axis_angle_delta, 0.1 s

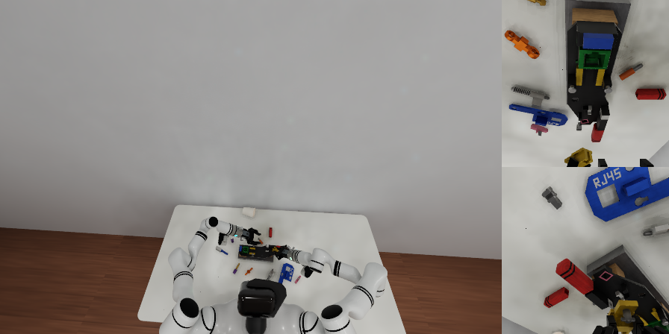R 355 -109 149, 39 44 -81, -75 67 0, 21. L 408 1 184, 0 -81 -59, 100 -3 4, 43. Camera -51 22 1338, 66 3 -75, 4 -100 0

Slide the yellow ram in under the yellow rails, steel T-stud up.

right position: 0.8 2.1 0.8; rotation: 0.11 -0.01 0.99 9.0; gripper: 0.0
left position: 0.0 0.0 0.0; rotation: 0.92 -0.40 -0.02 0.1; gripper: 4.4
